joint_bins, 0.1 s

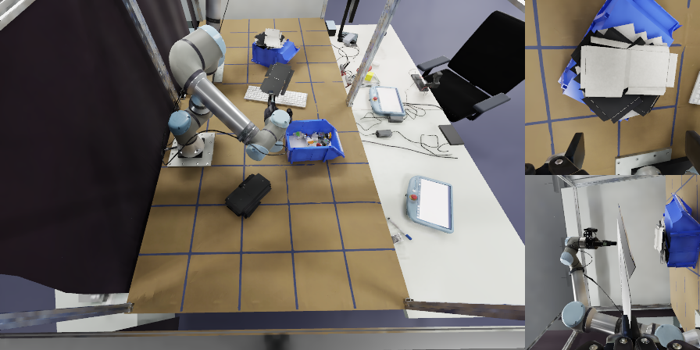R joints 56 -69 99 -21 -36 -95, 465 -259 312, -1 99 11, -6 11 -99, 1. L joints -48 -105 -59 -120 82 43, 498 598 420, -9 -27 -96, 4 -96 27, 87. Camera 421 -1131 1018, 0 49 -87, 100 -1 -1

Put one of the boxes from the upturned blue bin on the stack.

113 134 122 120 119 133 0 128 128 128 128 128 128 253
